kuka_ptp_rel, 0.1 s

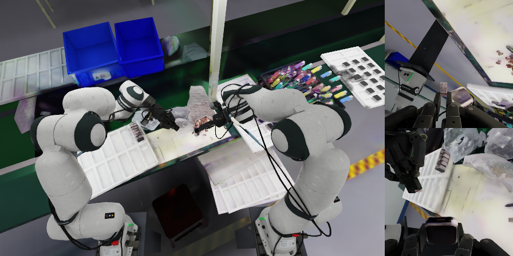R joints 15 19 4 -127 77 123 -78, 469 -33 164, -12 84 -53, 53 -40 -75, 47. L joints 4 27 -17 -111 -47 105 -70, 474 85 191, -45 -71 -54, 89 -28 -37, 13. Camera -104 3 1147, 52 0 -86, -4 -100 -2

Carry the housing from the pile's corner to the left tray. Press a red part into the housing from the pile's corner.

R: PTP_REL {A1 0.12, A2 0.84, A3 0.68, A4 0.79, A5 0.40, A6 -0.63, A7 -3.65}
R: GRIP(7.6)
L: PTP_REL {A1 1.03, A2 -0.85, A3 0.32, A4 -1.90, A5 -2.48, A6 -0.09, A7 -0.92}
L: GRIP(0.4)
